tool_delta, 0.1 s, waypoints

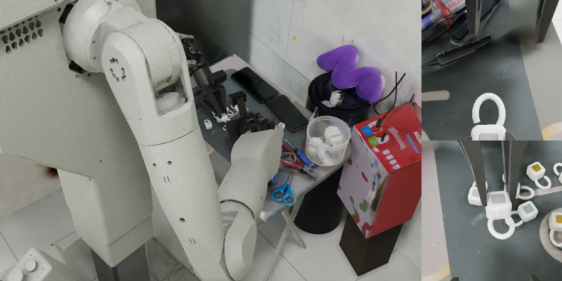R 66 1273 1221, -34 62 71, 90 0 43, 39. L 33 1292 1294, 45 54 -72, -84 -2 -54, 18. Base. Head 0 63. Camera 1381, 0 74 68, 100 0 0

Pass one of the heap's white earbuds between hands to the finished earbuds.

R500500500499499500499 L502500502498501502496 B500500500
